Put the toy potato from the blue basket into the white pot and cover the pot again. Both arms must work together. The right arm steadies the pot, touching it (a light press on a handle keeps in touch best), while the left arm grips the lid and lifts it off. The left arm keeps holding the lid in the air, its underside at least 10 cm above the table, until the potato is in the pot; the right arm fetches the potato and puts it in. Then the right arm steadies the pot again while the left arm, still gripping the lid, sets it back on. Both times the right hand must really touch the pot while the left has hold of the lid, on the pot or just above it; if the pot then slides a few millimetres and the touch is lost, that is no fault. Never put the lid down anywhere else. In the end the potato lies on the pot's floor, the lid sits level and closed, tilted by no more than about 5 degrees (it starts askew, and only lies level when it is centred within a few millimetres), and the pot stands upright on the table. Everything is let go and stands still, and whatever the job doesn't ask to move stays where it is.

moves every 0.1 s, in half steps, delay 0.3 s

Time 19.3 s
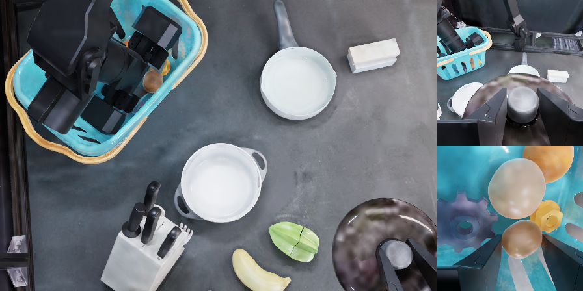C577 R476681319527595517555470578033 L543615254469542585594500534024

R500442500495496504495
R500424500493494508495
R505406498491486516506
R515396497489476521500
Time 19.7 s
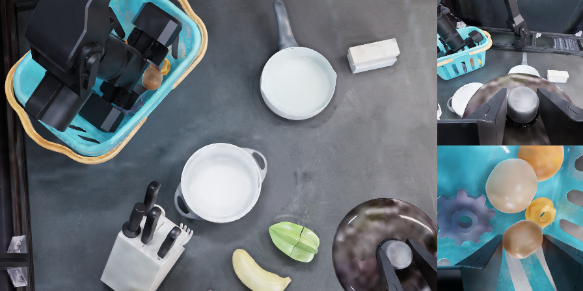C577 R476677319526595516555471578032 L543615254469542585594500534024

R520408493487470525500
R522426494488470523500
R524442493490468522500
R525448491489466524500
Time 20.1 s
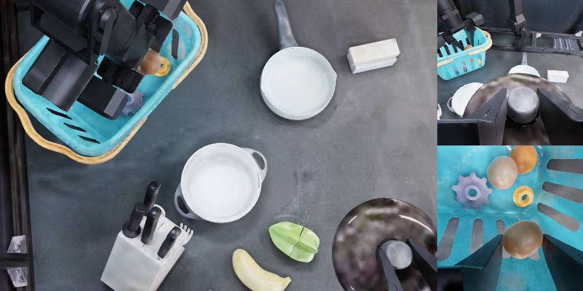C577 R477658319514598513548482586032 L543615254469542585594500534024

R528456490489466521500
R528460490489468521500
R529464488489468521500
R529466488489466521500
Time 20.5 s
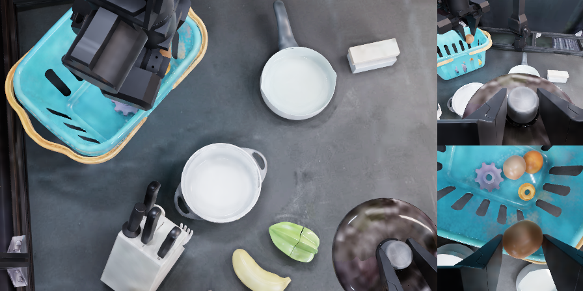C577 R482647317496600506529495596032 L543615254469542585594500534024

R530470487487466520500
R530472487487466520500
R532470483487466520500
R533470481488466518500
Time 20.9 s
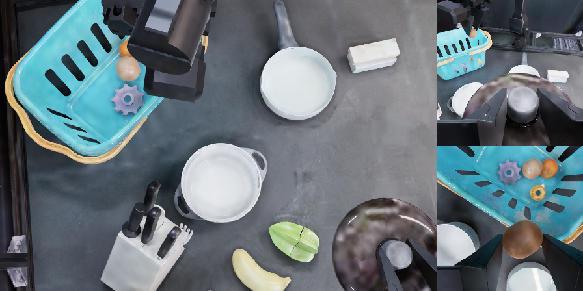C577 R488640315482598496506505600032 L543615254469542585594500534024

R536470481488466518500
R538470480488466518500
R539468478487466520500
R540466476486466517500
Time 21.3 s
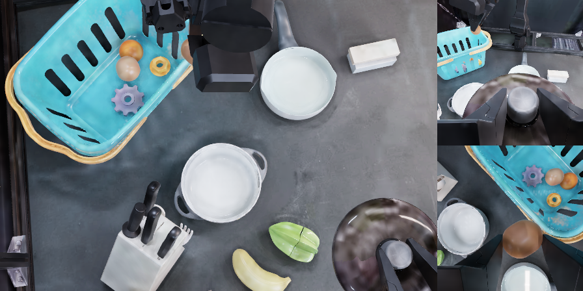C577 R495634311472594482481513597032 L543615254469542585594500534024

R525478484490480510500
R507492495496494503500
hold
hold
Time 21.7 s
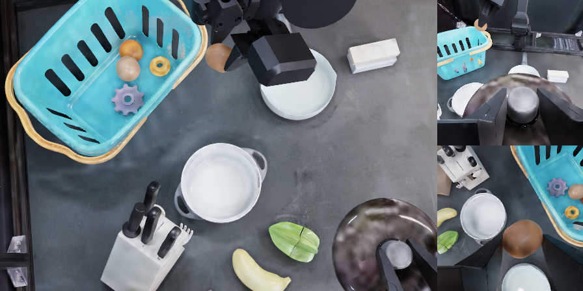C577 R503628306467588465456518588032 L543615254469542585594500534024

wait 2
R501506489502496501500
R505532462509490500500
R506566430519480499500
R506604410525470495500
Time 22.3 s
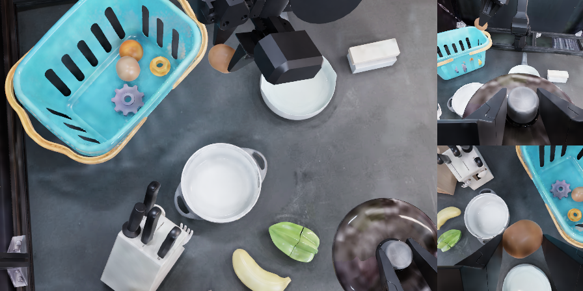C577 R503628306466588465456518588032 L543616254469542585594500534024

R503630402526464494500
R498648408527462492500
R494654422524464490500
R493646442522468489500
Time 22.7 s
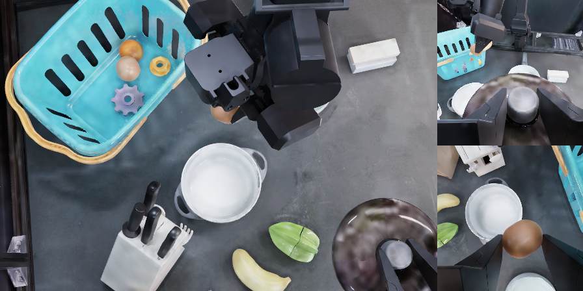C577 R503647290475593474441507580032 L543616254469542585594500534024

R493620462516474491500
R495574479508484493500
R499530493502492496500
R501506498
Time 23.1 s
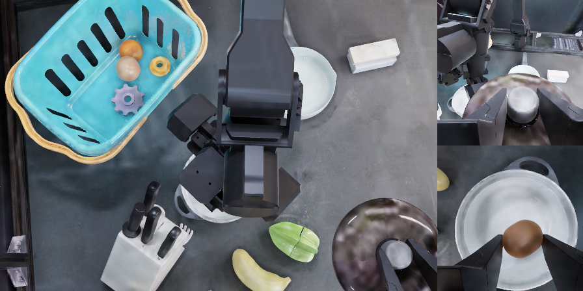C577 R502676278487598484425500566032 L543616254469542585594500534024

hold
hold
hold
hold
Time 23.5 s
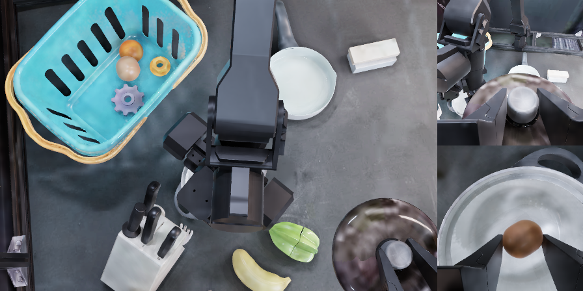C577 R502679277489598484423501563032 L543615254469542585594500534024

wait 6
R499500502500500500514
R500500500500502500513
R499500502502502501508
hold
hold
hold
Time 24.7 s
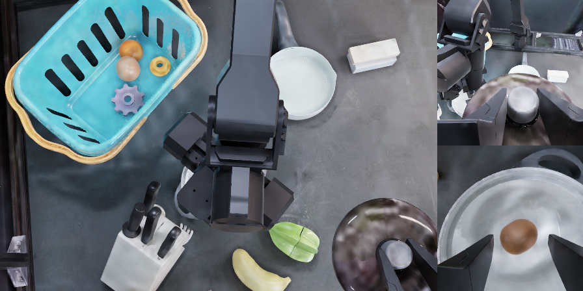C577 R502679277488598485423501563041 L543615254469542585594500534024

R505486503487494502500
R508472507475488505500
R511468508466484509496
R515472510466484509500
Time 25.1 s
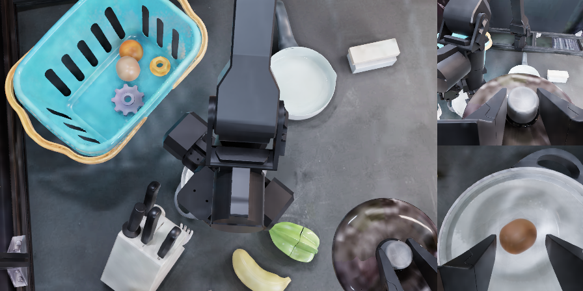C577 R502679277488598484423501563043 L543615254469542585594500534024

R517478511466484509492
R519478510466484509494
R520480513465484510492
R518480512465484510495
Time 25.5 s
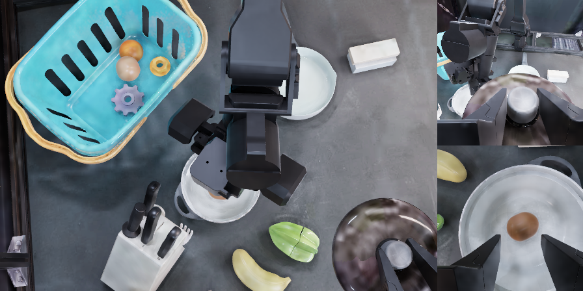C577 R504673279486591461416510553036 L543615254469542585594500534024

R518482512465484510492
R519480510464484508492
R520482513463484510493
R520480513463486510492
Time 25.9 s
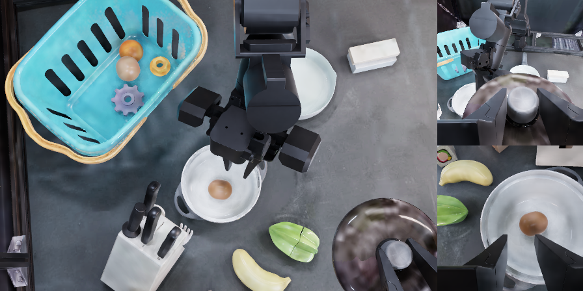C577 R508669281487578438410516540020 L543615254469542585594500534024

R522480514465488510496
R521476511463488510495
R512486507478492506500
R505496503493496501500
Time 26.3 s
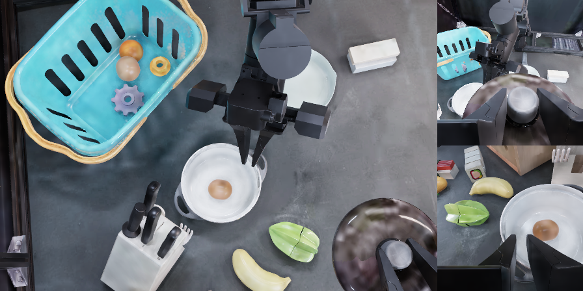C577 R513664283490556418405519524000 L543615254469542585594500534024

hold
hold
hold
hold
